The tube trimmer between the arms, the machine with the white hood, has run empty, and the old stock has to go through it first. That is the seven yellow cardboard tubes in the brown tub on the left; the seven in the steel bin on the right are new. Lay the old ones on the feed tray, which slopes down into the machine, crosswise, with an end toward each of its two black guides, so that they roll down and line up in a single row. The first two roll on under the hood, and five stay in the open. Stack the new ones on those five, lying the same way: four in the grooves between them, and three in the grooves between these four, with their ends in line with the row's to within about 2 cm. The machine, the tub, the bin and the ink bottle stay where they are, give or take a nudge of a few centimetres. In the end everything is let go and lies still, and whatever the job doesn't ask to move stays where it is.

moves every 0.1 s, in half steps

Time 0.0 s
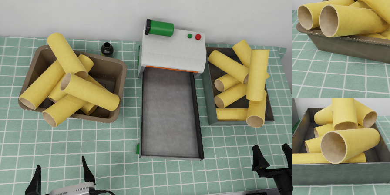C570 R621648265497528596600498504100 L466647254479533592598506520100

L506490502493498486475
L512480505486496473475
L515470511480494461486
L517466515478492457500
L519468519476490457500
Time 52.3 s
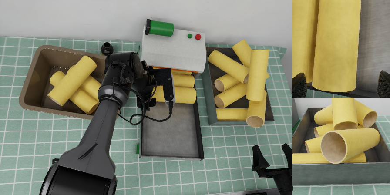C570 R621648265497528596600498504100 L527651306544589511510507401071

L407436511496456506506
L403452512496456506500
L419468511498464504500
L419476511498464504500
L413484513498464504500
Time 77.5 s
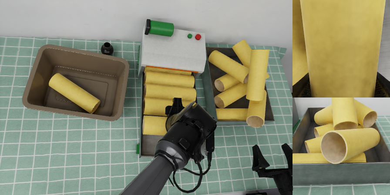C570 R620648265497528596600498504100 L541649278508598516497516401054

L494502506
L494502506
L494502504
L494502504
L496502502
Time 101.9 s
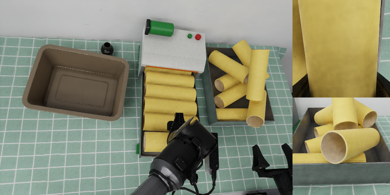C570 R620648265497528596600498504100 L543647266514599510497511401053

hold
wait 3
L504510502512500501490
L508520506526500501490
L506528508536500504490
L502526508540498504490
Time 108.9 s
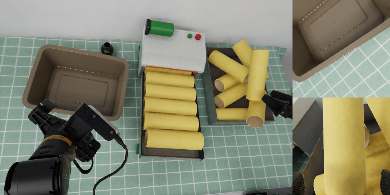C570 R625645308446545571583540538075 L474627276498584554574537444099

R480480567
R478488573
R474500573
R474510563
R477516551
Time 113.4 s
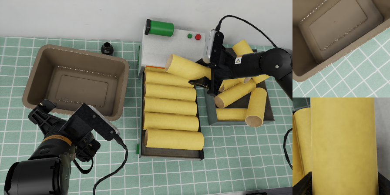C570 R555636316450584521523489597053 L474627276498584554574537444099

R464518492499476486490
R464518496499476486490
R474514495499482488490
R482514495501486490490
R488514497500492492490
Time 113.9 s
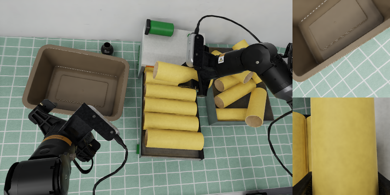C570 R548639315453587514509489599053 L474627276498584554574537444099

R492514500500494494490
R494512500500496494490
R494510500500496496490
R494510500500496496490
R496508500500496496490
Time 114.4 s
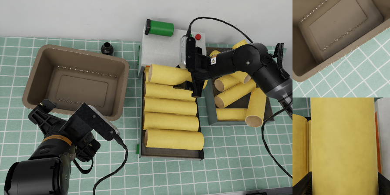C570 R545642314454588512506490599053 L474627276498584554574537444099

R498506500
hold
R506500502
R508498502
R510498503
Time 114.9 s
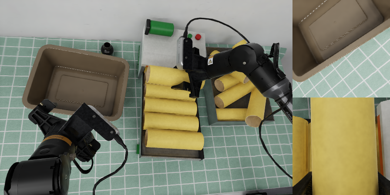C570 R543643314454588511505490599053 L474627276498584554574537444099

R510498503
R510498503
R508498500
R506498500
hold
hold
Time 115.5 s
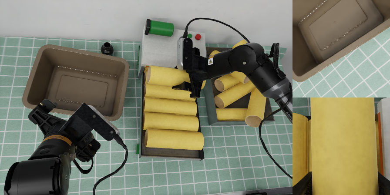C570 R544643314455589511504490599053 L474627276498584554574537444099

hold
R506516504496500500490
R509536511490498499490
R511546511486498499490
R507550510484500499490
R502540506488500501490
R498530504494500502490
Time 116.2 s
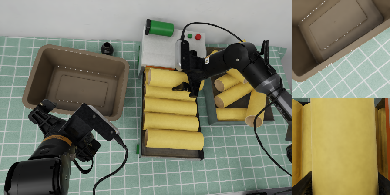C570 R546651316457590505503496600053 L474627276498584554574537444099

R498522504
R498520504
R498516504498502504514
R498514506498502504511
R498512506498502504507
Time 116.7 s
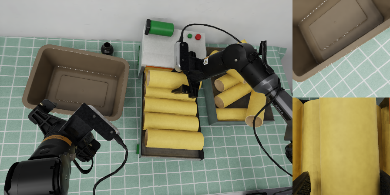C570 R546652315457590504502497600064 L474627276498584554574537444099

R498510506
R498510504
R498510504
R502492502502502504500
R506472498504502504500
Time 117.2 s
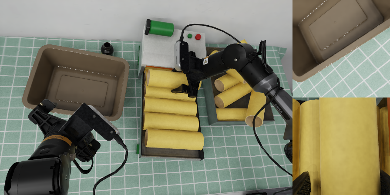C570 R546653316456590504503497600064 L474627276498584554574537444099

R518440497508502506500
R526410495511504511500
R546390497513514513511
R564384496509524515511
R578408500503530512506
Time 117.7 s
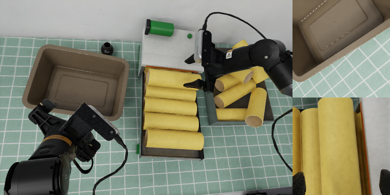C570 R554636317450585515512490599074 L474627276498584554574537444099

R584432505499530510500
R580454505498528508500
R582470507496526508500
R584480509494526508500
R584484511494526508500
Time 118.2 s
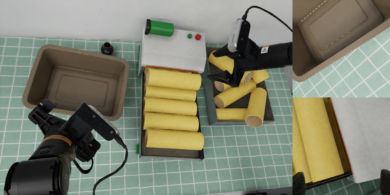C570 R571629321449583524532492594074 L474627276498584554574537444099

R583492515494526508500
R583498515492526508500
R581502515492526508500
R581508517492526508500
R579512519492524508500
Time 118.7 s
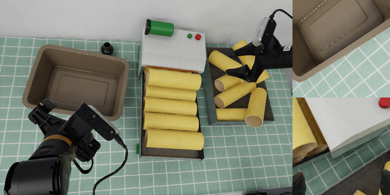C570 R588630326451582530549498587074 L474627276498584554574537444099

R577514520492524508500
R577520522489524509500
R577530524487526509500
R575536524487526509500
R573536526489526511500
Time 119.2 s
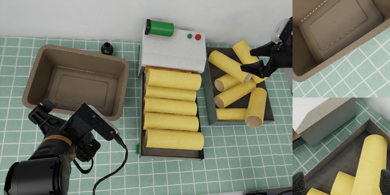C570 R604634331452581534563505577074 L474627276498584554574537444099

R572536530489526511500
R570536532491526512500
R570538536491526512500
R570534540495526514500
R566528542495524512500
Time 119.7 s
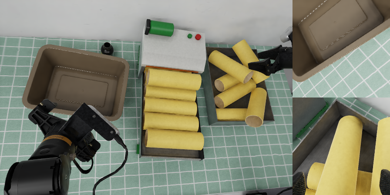C570 R618643337452580536574515565074 L474627276498584554574537444099

R546518531497518510500
R536514528498514506500
R531512524500510506500
R529510524500510504500
R527510522500508504500
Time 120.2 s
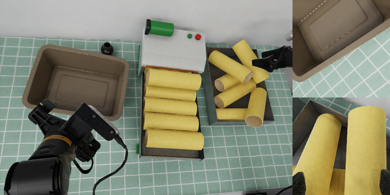C570 R626648342452578539579520558074 L474627276498584554574537444099

R521506519500506504500
R517504515500506504500
R515504511
R513504511
R513504511498504502500
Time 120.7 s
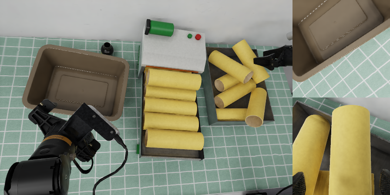C570 R630650345452578541581521556074 L474627276498584554574537444099

R512502509
R506500504
hold
hold
hold
R500496498
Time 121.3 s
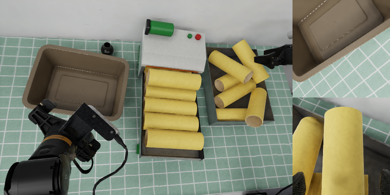C570 R631650347453578542581521554074 L474627276498584554574537444099

hold
hold
hold
hold
hold
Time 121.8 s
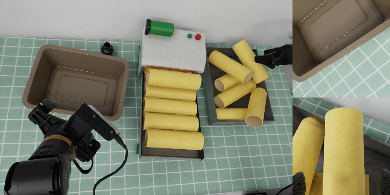C570 R631650346452578541581522554074 L474627276498584554574537444099

hold
R489524509492502502500
R477548521486502501500
R469558524486502501500
R463556522490500501500
R467542516
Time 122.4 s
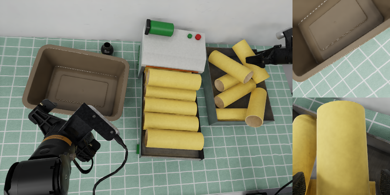C570 R627659349451580535581528551074 L474627276498584554574537444099

R477528517
R483518517
R489514517
R489510515
R491508514
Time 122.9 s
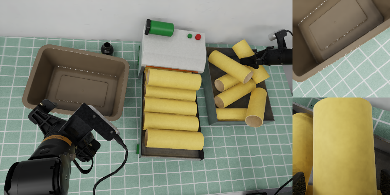C570 R625663350451580534581528551074 L474627276498584554574537444099

R489504513
R491504512
R491502510504500498469
R493500510504500498469
R493498510504500498481
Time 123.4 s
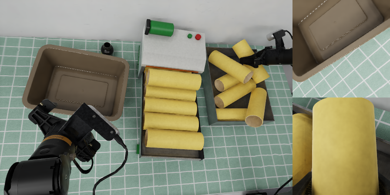C570 R624664351451580534581528551053 L474627276498584554574537444099

R495498510504500498490
R495498510504500498490
R496498508504500498490
R496480504506500500490
R498462502508500500490
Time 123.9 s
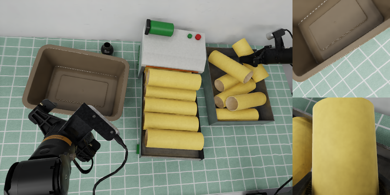C570 R624664352452580535582526551053 L474627276498584554574537444099

R496430498514494499490
R494398496520490497490
R481370485528482494490
R467356478533474492490
R446360463533468490490
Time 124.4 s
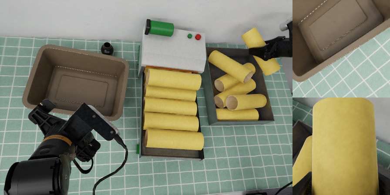C570 R622645352453576544578513561053 L474627276498584554574537444099

R429374450529466492490
R411394439522466493490
R400412430518466493490
R404436432512470495490
R411452437508474496490
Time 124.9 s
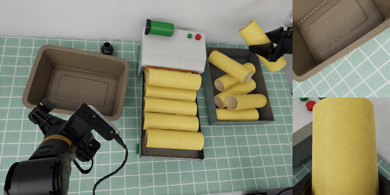C570 R605626342447572544563499577053 L474627276498584554574537444099

R419464441504476496490
R423474444502478496490
R423480444500478496490
R423484442500478496490
R450490455500484496490
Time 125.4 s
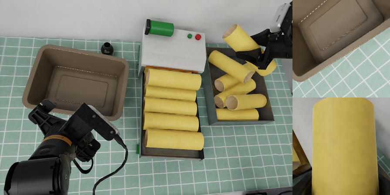C570 R588622333442572538551496586053 L474627276498584554574537444099

R452494455498484496490
R447496453498482494490
R435498446496480494490
R425502440496478494490
R425504438494478494490
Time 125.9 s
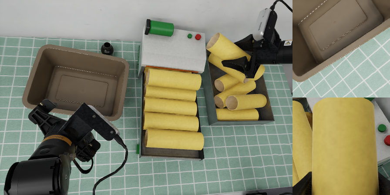C570 R575622325440574530540495592053 L474627276498584554574537444099

R427508440494478494490
R429510442494480492490
R431514442492480492490
R431516442492480492490
R433522444492480492490
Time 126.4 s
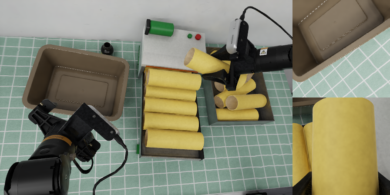C570 R559624314439577519525496597053 L474627276498584554574537444099

R433528448492480492490
R433534450490480491490
R437542454491480489490
R442542461493480490490
R452538465493482490490
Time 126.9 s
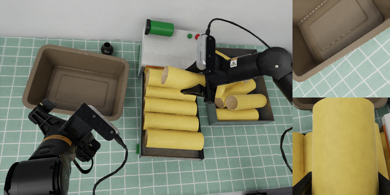C570 R545631305442581507511499599053 L474627276498584554574537444099

R462532472494486492490
R479520481494492494490
R489520487494496494490
R492522492494498494490
R494524492494498494490
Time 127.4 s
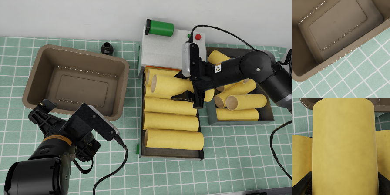C570 R540636302444583502506501600053 L474627276498584554574537444099

R494524492494498494490
R494520494496498496490
R494518494496498496490
R496516496
R496516496496498496490
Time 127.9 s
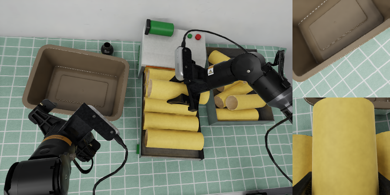C570 R538640301446584499504504600053 L474627276498584554574537444099

R498512498
R500508500
hold
hold
hold
hold
